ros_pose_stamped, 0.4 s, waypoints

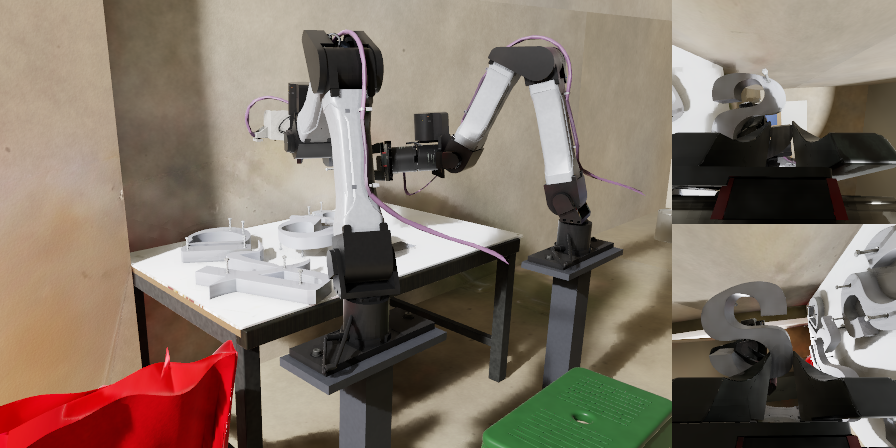R 412 -70 159, 73 68 -8, -14 4 -99, 32. L 433 -52 242, 60 -80 4, -4 1 100, 33. Camera -538 835 378, 71 -65 -26, -67 -74 0
right_pose: {position: {x: 0.4115, y: -0.0703, z: 0.1588}, orientation: {x: -0.654, y: 0.337, z: -0.232, w: 0.637}}
right_gripper: {position: 0.0318}
left_pose: {position: {x: 0.4335, y: -0.0523, z: 0.2424}, orientation: {x: 0.661, y: 0.213, z: 0.238, w: 0.679}}
left_gripper: {position: 0.0326}

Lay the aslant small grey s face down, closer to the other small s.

right_pose: {position: {x: 0.4107, y: -0.0699, z: 0.1571}, orientation: {x: -0.653, y: 0.335, z: -0.231, w: 0.638}}
right_gripper: {position: 0.0587}
left_pose: {position: {x: 0.4335, y: -0.0518, z: 0.2424}, orientation: {x: 0.659, y: 0.220, z: 0.230, w: 0.682}}
left_gripper: {position: 0.0000}
